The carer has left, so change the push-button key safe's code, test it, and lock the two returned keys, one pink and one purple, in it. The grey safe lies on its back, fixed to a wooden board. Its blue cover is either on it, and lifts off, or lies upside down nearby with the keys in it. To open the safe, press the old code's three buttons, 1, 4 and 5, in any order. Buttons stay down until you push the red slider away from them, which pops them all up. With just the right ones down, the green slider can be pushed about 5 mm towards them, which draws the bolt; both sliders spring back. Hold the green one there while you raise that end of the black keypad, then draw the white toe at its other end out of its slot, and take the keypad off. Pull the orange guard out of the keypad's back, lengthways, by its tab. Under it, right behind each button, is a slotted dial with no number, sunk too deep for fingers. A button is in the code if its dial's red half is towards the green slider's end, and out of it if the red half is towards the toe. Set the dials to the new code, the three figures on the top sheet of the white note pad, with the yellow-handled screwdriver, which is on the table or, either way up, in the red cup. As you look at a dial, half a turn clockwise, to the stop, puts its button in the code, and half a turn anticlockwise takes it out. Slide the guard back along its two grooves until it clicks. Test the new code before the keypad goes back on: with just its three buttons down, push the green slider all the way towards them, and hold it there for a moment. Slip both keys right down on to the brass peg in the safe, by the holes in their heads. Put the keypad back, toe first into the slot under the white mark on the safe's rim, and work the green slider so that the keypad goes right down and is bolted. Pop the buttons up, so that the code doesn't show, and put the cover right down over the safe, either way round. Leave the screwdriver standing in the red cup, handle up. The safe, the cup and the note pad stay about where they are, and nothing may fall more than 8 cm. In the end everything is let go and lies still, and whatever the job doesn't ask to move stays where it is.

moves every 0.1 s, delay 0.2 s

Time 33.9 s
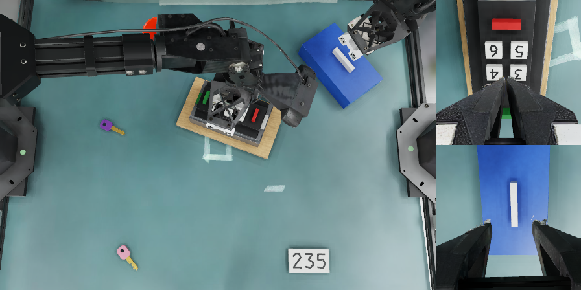C577 R562660337483597516581505559033 L505667310503600500464501407000

L500498500
hold
hold
hold
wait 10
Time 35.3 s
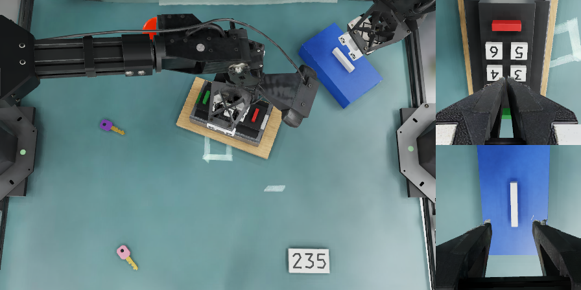C577 R562660337483597516581505559033 L506667310504600500464502407000

hold
L505507493495499499500
L510514484490498498500
L508516487492498499500
L504518494496499501500
L501522498498500503500
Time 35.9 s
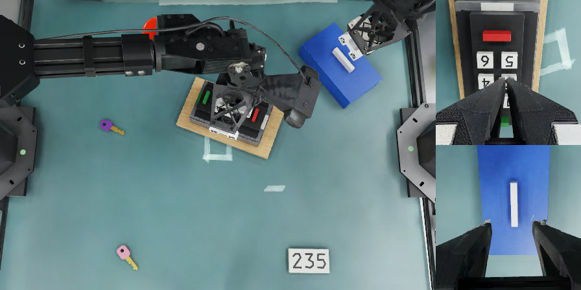C577 R562660337483597516581505559033 L507667307507600494465497406000

L500526500499500504500
L500529500499500505500
L499530500499500505500
L499524500499500505500
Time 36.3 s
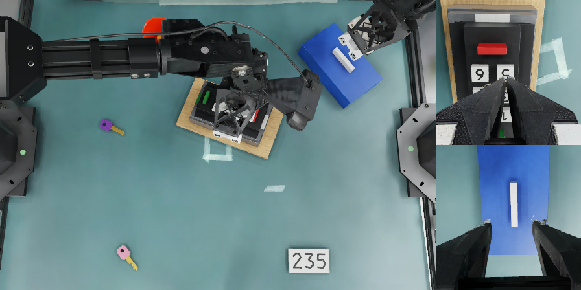C577 R562660337483597516581505559033 L508671306506600492466495406000

L499517500499500503500
L499504500499500501500
L499495500500500500500
L499487500500500498500
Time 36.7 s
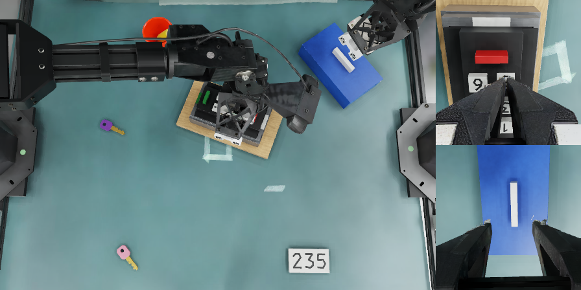C577 R562660337483597516581505559033 L508674306505600492466494406000

L500479500500500497500
L500483500
L500493500
L497499508504501502500
L494502516508502504500
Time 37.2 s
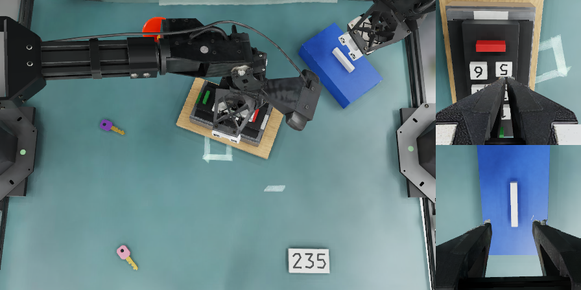C577 R562660337483597516581505559033 L508669306507599492466495406000

L492503520510502505500
L492504521511502505500
L495506514507502504500
L498507507503501503500
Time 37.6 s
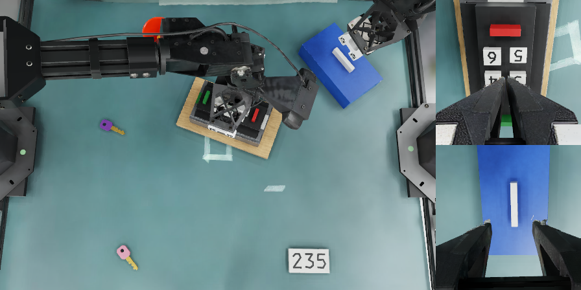C577 R562660337483597516581505559033 L505669312502600503463503407000

L499513503
L500520502500500504500
L500525501499500505500
L499528501499500505500
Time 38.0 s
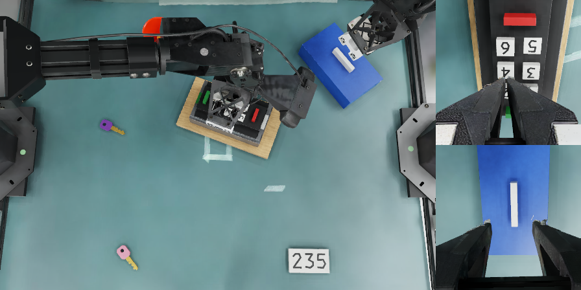C577 R562660337483597516581505559033 L505670313501600506463506407000

L501521501499500503500
L500515501
L499504501500500501500
L499494501500500500500
